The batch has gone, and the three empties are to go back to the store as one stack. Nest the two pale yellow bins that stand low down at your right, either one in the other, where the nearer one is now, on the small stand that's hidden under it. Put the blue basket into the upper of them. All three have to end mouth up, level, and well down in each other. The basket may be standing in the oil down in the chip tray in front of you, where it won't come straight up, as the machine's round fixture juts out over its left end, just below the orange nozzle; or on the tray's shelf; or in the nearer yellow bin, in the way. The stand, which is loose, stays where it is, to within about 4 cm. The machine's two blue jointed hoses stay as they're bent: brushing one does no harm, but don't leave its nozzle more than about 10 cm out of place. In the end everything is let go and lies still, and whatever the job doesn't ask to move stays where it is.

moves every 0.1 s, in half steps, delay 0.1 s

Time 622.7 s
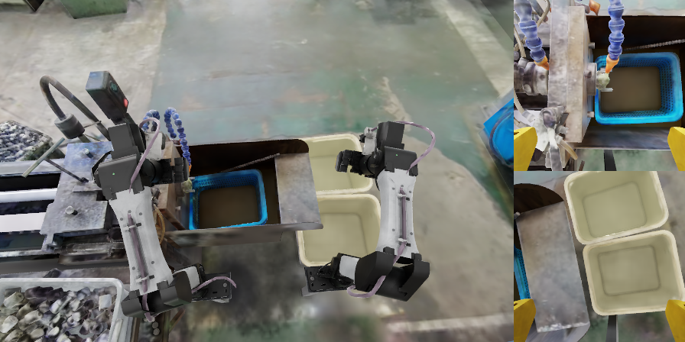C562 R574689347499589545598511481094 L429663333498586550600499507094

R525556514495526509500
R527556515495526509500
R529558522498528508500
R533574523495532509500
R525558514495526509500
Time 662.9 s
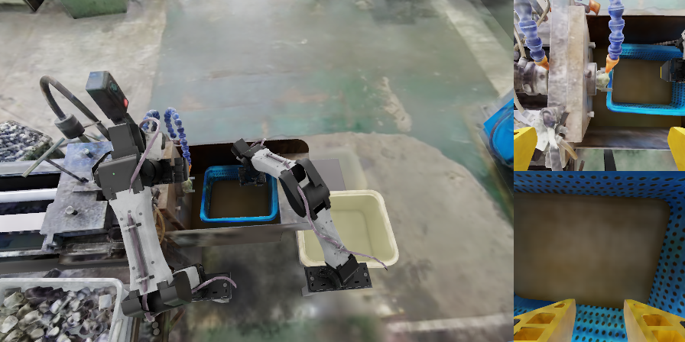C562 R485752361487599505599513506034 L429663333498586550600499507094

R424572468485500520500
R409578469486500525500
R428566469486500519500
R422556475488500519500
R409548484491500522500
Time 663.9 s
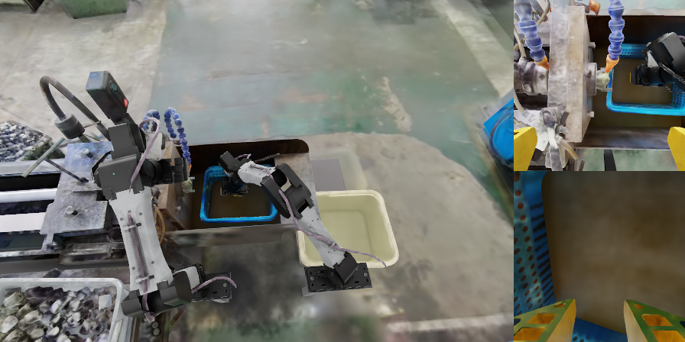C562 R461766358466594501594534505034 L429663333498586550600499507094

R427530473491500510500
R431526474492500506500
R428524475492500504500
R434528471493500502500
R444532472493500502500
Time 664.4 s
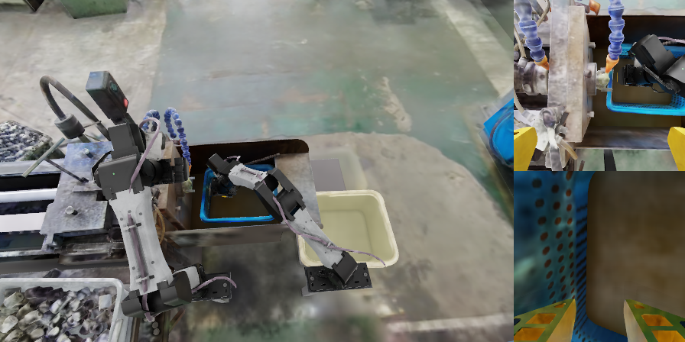C562 R449766356462593500592538505034 L429663333498586550600499507094

R462534475494500500500
R469532480494500500500
R468532482
R466532481
R465534477
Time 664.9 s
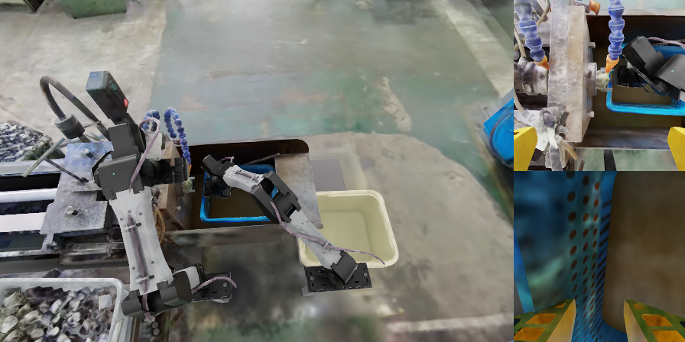C562 R445766356462592500592538505034 L429663333498586550600499507094

R466534475
R464534474
R466536475
R471536472
R475536473
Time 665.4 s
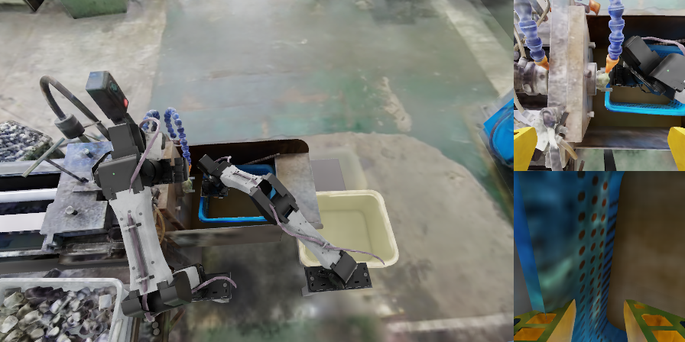C562 R443765356462592500592538504034 L429663333498586550600499507094

R479538474
R479538472
R479538472
R483536474
R489532476
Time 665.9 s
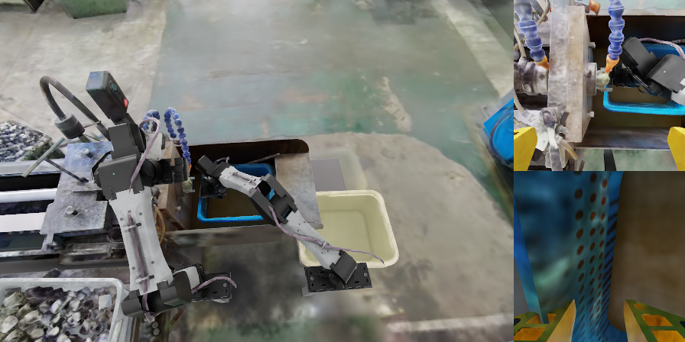C562 R441768354462592500592538504034 L429663333498586550600499507094

R494520486
R495506494
R494500500
R496498501
R496498501
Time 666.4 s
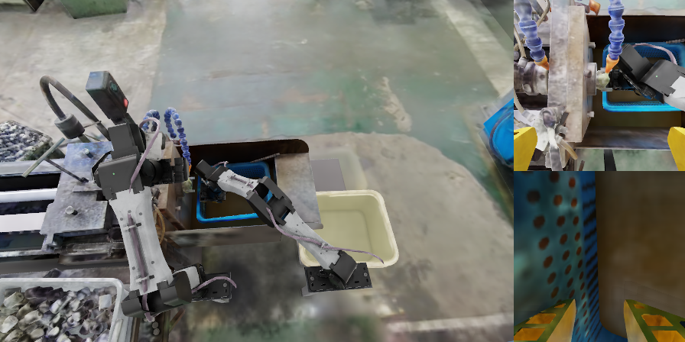C562 R441770352463593498593537504034 L429663333498586550600499507094

R496498501
hold
hold
hold
hold
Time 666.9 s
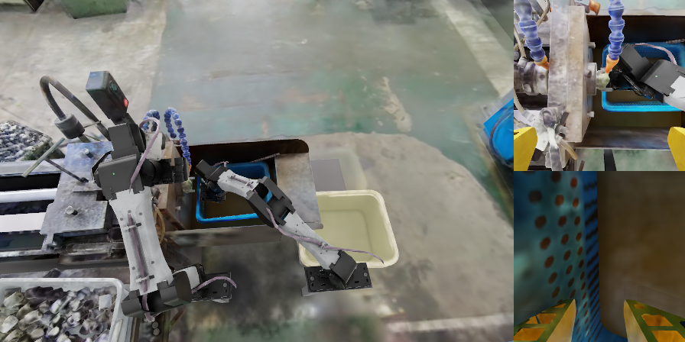C562 R440770352462593498593538504034 L429663333498586550600499507094

R524464503499500496500
R550430507501500490500
R575398513502500486500
R582364526508500488500
R595358545514502483500
R614376551514502475500
R622414545515502467500
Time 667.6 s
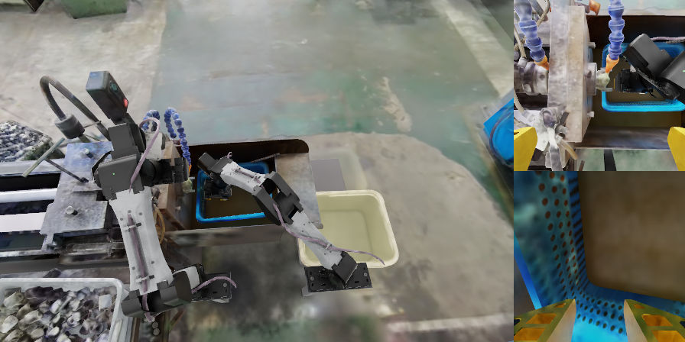C562 R453753351473596493596527503034 L429663333498586550600499507094

R622442539513500464500
R613454534513498464500
R615454534513498464500
R618452537513498464500
R616450537515498467500
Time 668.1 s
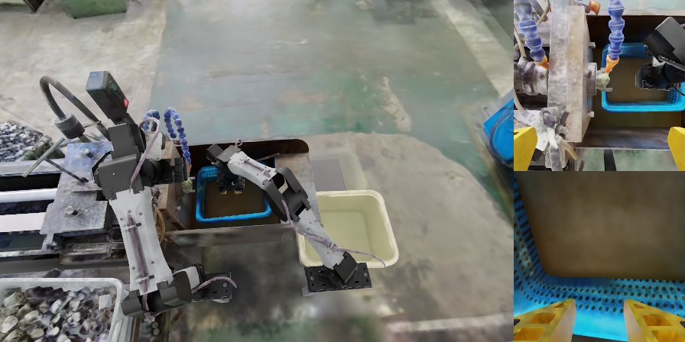C562 R470748354493600494600507505034 L429663333498586550600499507094

R620456538515498465500
R621462534513496464500
R618466531513496464500
R595466526511496472500
R585464523510496476500
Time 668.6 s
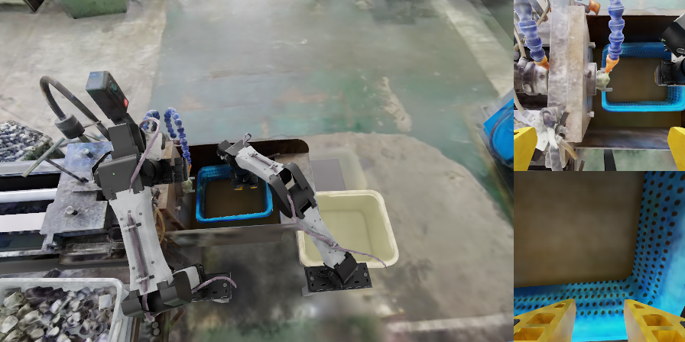C562 R486747358511599497599489506034 L429663333498586550600499507094

R579464521509496478500
R580466519509498478500
R576466518509498480500
R569464515508498482500
R562462515507498483500
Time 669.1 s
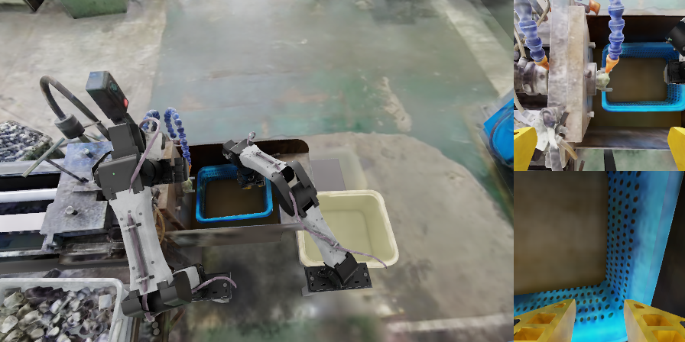C562 R493748359519598499598481507034 L429663333498586550600499507094

R560462515507498483500
R561464513507500483500
R561464513507500485500
R559464512507500485500
R553462512506500487500
